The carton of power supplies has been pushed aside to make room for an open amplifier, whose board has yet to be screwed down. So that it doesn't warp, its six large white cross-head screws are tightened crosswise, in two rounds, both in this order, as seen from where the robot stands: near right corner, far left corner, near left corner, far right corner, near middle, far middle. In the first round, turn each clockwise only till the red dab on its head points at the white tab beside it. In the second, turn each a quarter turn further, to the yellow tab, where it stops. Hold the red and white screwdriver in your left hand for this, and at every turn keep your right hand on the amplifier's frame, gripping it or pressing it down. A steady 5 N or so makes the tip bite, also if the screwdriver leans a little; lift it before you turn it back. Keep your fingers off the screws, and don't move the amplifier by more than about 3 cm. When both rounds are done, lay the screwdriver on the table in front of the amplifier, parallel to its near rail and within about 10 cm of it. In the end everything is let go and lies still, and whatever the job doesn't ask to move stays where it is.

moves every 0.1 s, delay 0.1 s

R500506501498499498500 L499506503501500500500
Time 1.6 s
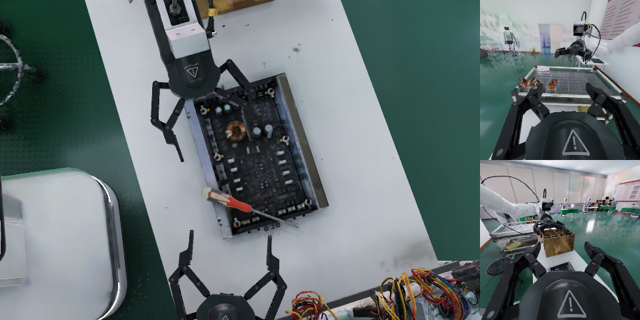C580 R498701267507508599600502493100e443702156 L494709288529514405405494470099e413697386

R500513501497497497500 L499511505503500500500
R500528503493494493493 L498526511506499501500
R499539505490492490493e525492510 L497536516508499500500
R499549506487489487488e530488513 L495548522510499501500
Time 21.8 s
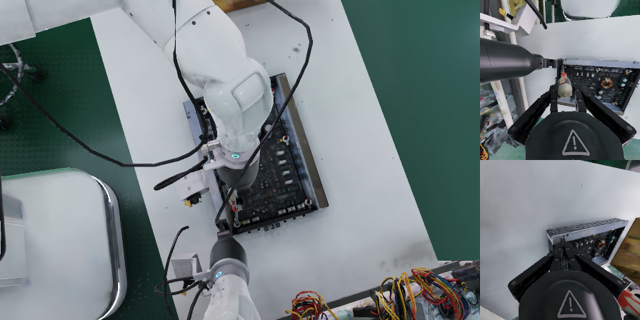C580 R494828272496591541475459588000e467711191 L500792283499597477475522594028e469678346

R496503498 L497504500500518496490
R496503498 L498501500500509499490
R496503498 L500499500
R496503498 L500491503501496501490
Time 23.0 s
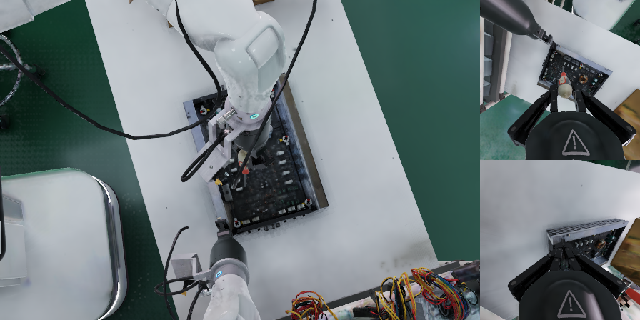C580 R494828272496591541475459588000e468710191 L505780302500599485427511568028e468668352

R496503498 L512497553504455505490
R497502498 L513499553504454504490
R497501499 L512500553504454503490e495491509
R498501499 L511502553504455502490e496491508
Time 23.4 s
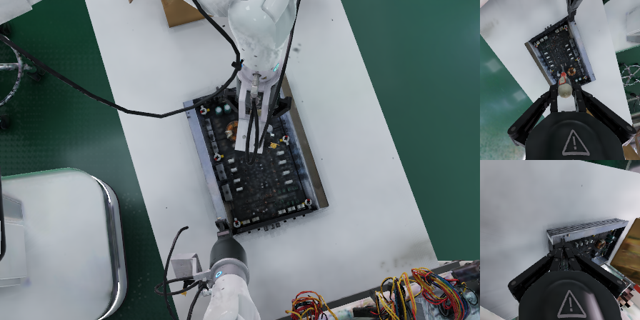C580 R494828272496591541475459588000e468710191 L510780323502600491400502508028e466666357

R498500499 L513502552504454501490
R498500499 L511503549504456501490
L511502547503458500490
L508502536502470500490
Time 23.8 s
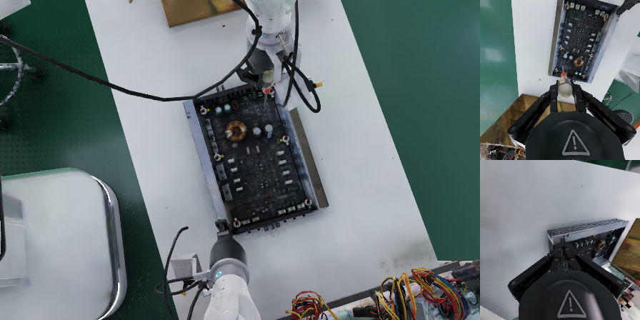C580 R493828272495591541475459588000e468710191 L515781343503600498416502445028e465664359

L504502524502480500490
L501502510501490500490
L500501503
hold
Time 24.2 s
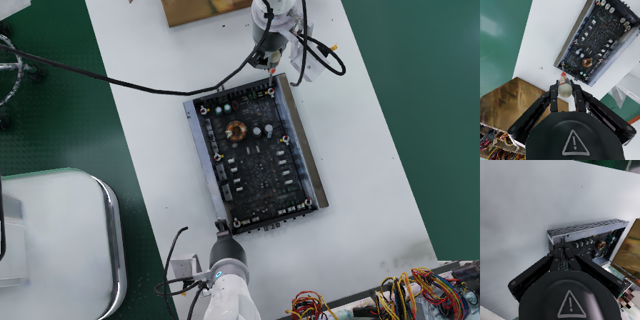C580 R493828272495591541475459588000e468710191 L517781351504600501432503427028e465664358

hold
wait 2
R499501501 L500504500
L500508499
R499501500 L501513498
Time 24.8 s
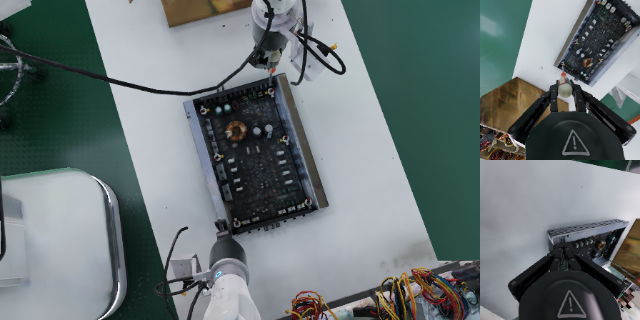C580 R493828272495591541475459588000e468710191 L517782351504600501432503426028e465665358

L503517498
R499502499 L502515499
R499502499 L501512499
R499502499 L501507500
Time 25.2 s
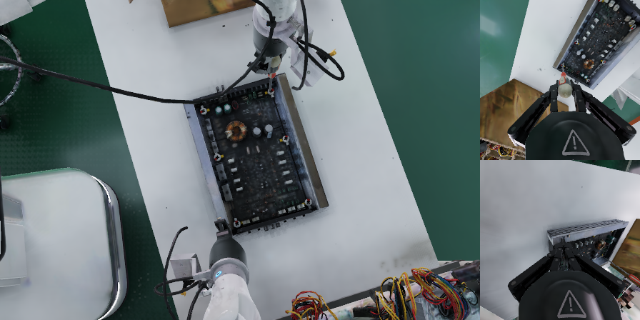C580 R493828272495591541474459588000e468710191 L518788351504600501432503426028e466669357

R499502499 L501505500
R499503499 L501502500
R499503499
R498503499 L500502500
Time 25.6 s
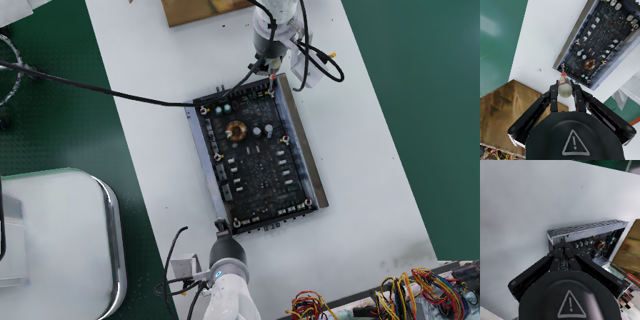C580 R493828272495591541474459588000e468710191 L518790351504600501432503426028e466670356

R498503498 L500503500
R498503498 L500503500
R498503498 L500503501
R498503498 L499504501
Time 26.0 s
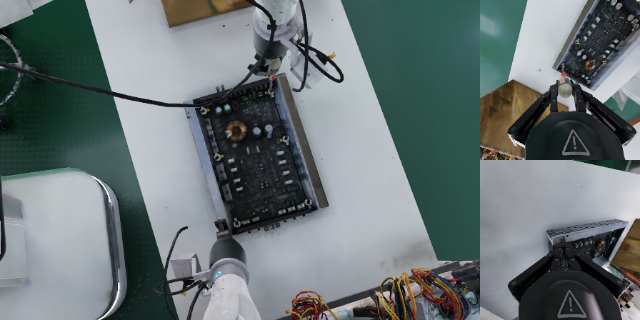C580 R493828272495591541474459588000e468710191 L518791351504600501432503426028e466670356

R498503498 L497505500
R498503498 L497504500500508501490
R498503498 L497504500500515501490
R498503498 L497504500501527501490
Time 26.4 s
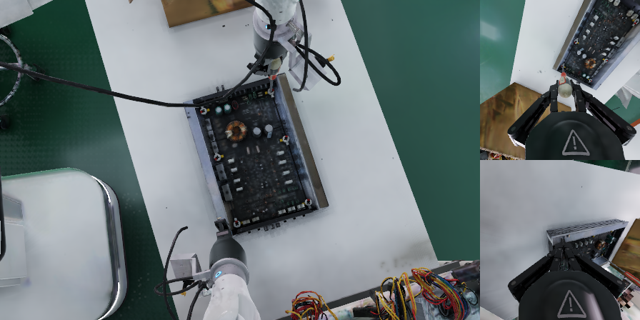C580 R493828272495591541474459588000e468710191 L518791351504600501427503432028e466671356

R498503498 L497504500502539501490
R498503498 L497504500502544501490
R498503498 L497504500502546501490
R498503498 L497504500502547501490
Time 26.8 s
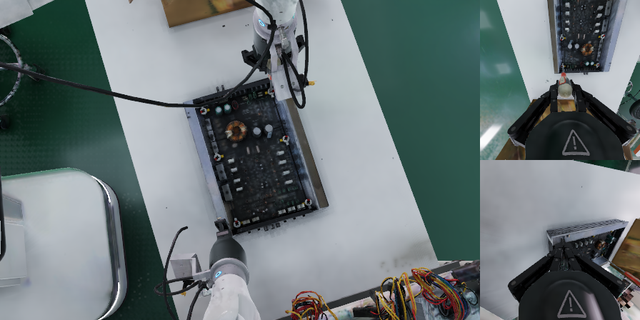C580 R493828272495591541474459588000e468710191 L519791350504600501401504484028e466671356

R498503498 L497505500502546501490
R498503498 L497505500502546501490
R498503498 L497505500502546501490
R498503498 L497505500502545501490
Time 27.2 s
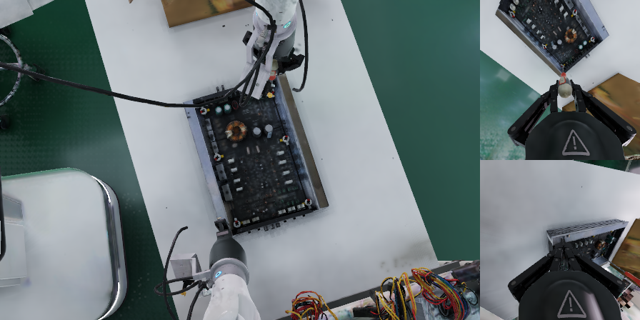C580 R493828272495591541474459588000e468710191 L519791350504600501415503552028e466671356

R498503498 L497505499502543501490
R498503498 L497505499501531501490
R498503498 L496505500501520501490
R498503498 L498502499501510501490
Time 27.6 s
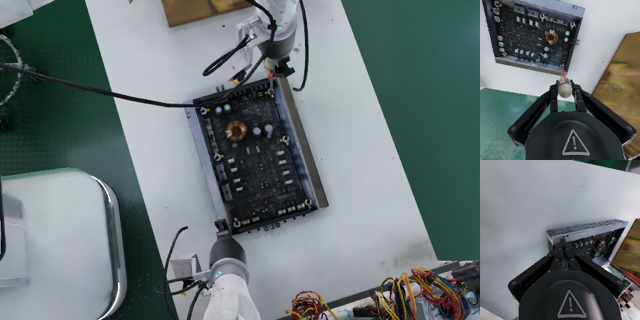C580 R493828272495591541474459588000e468710191 L519791350504600501453501588028e466671356

R498503498 L500500499500503501490
R498503498 L499492499500498501490
R498503498 L498484499500494501490
R498503498 L495476498499487501490
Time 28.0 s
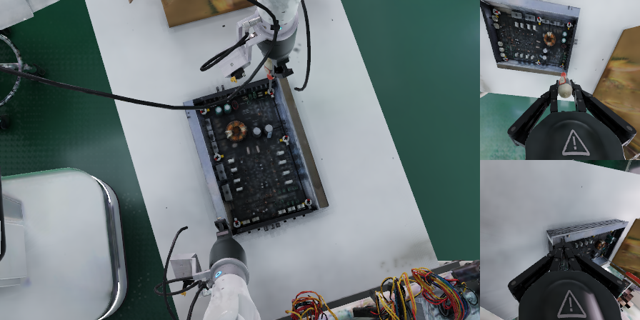C580 R493828272495591541474459588000e468710191 L518789350503600501456501590028e466670355

R498503498e502497500 L490474498499479502490
R498503498e502497500 L480480496499470503490
R498503498 L472486493499463503490
R499502498 L464493493499459504490
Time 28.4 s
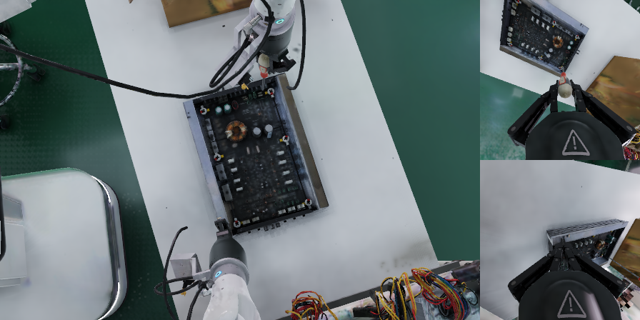C580 R493828272495591541475459588000e469709191 L513781348500600500425500567028e465665358

R499501498 L463495493500457504490
R499501499 L462499492500457504490
R500500499 L462502492501457504490
L464504493502458505490e489491513
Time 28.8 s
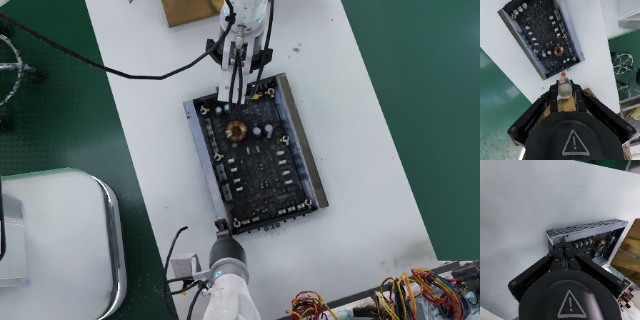C580 R493828272495591541475459588000e469709191 L498780345495600498400495507028e459662367

L466505492502461505490e491490511
L476503494501472503490
L483502497501482502490
L493501499500491500490
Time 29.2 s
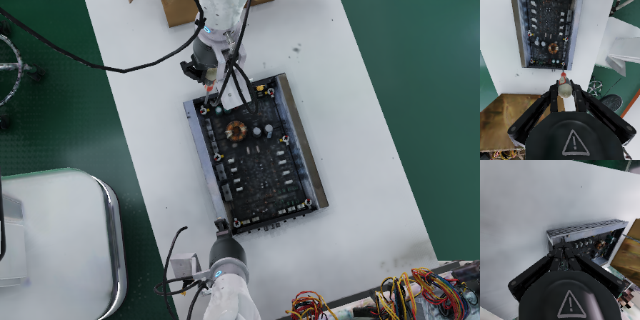C580 R493828272495591541475459588000e469709191 L486782342490599497410490459028e456660371

L498500499
hold
hold
hold
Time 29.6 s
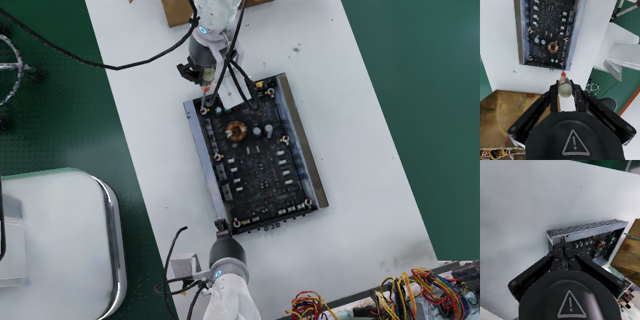C580 R493828272495591541475459588000e469709191 L485782342490599496412490454028e455660372

L501503499
R500501499 L501507499
L499514498
L499517498
R500502499 L499515498
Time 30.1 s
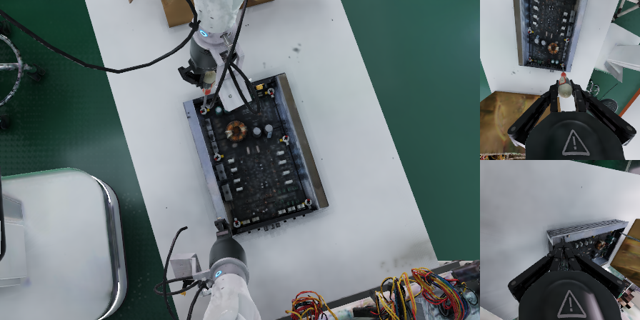C580 R493828272495591541475459588000e469709191 L485785341491599496412490454028e455662371

R499502499 L500512499
R499502499 L500508499
R499502499 L499505500
R499502499 L500503500
